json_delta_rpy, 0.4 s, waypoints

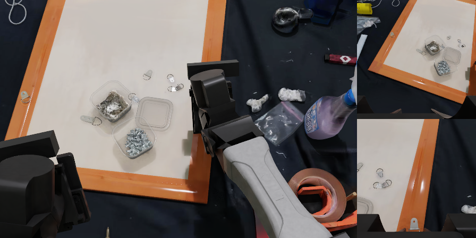R 590 -67 22, 69 1 -73, 4 -100 2, 28. L 385 184 196, 69 7 -72, 17 -98 7, 46. Camera 217 13 836, 42 -2 -91, -4 -100 0

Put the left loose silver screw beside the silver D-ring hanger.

{"right": {"position": {"x": -37.8, "y": -23.5, "z": 71.5}, "rotation": {"roll": 0.4, "pitch": -0.8, "yaw": 0.7}}, "left": {"position": {"x": 44.9, "y": -42.3, "z": -31.3}, "rotation": {"roll": -4.7, "pitch": 4.6, "yaw": 14.0}, "grip": 0.47}}
